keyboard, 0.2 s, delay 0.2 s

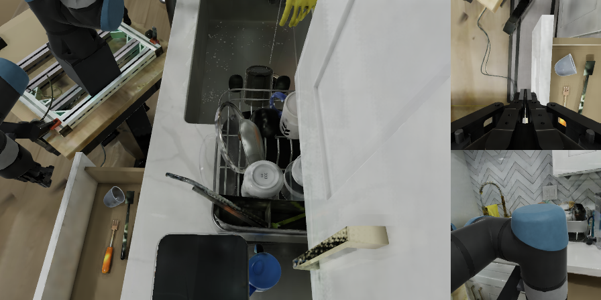R -468 709 275, 3 100 0, 100 -3 -3, 1. Camera 951, 0 89 46, 100 1 0

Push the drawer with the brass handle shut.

> d5 f17 s1 x1
